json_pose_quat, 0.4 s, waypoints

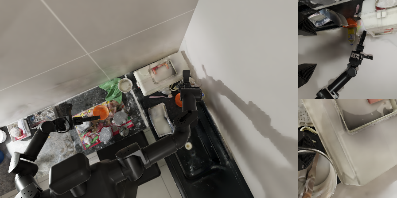R 327 -720 93, 35 -15 -93, -39 -92 0, 7. L 314 -76 235, -23 -97 -3, -9 -1 100, 54. Camera 134 -370 1490, 13 -5 -99, -39 -92 0
{"right": {"position": [0.327, -0.720, 0.093], "rotation": [0.040, 0.962, -0.196, 0.188], "gripper": 0.007}, "left": {"position": [0.314, -0.076, 0.235], "rotation": [0.696, 0.707, -0.113, -0.052], "gripper": 0.054}}

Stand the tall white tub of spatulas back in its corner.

{"right": {"position": [0.326, -0.722, 0.080], "gripper": 0.000}, "left": {"rotation": [0.696, 0.708, -0.113, -0.052], "gripper": 0.055}}
